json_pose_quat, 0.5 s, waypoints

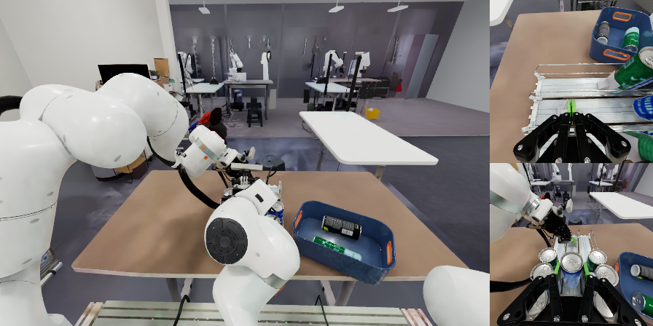R 363 11 166, 89 -9 -44, -10 -99 0, 52. L 552 -16 69, -8 -70 -71, -99 11 0, 1. Camera -155 7 569, 88 3 -47, 3 -100 -1
{"right": {"position": [0.363, 0.011, 0.166], "rotation": [0.027, 0.848, -0.045, 0.527], "gripper": 0.052}, "left": {"position": [0.552, -0.016, 0.069], "rotation": [0.284, 0.618, -0.688, 0.252], "gripper": 0.001}}

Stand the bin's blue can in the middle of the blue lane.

{"right": {"position": [0.365, 0.007, 0.145], "rotation": [0.031, 0.847, -0.045, 0.529], "gripper": 0.012}, "left": {"gripper": 0.000}}
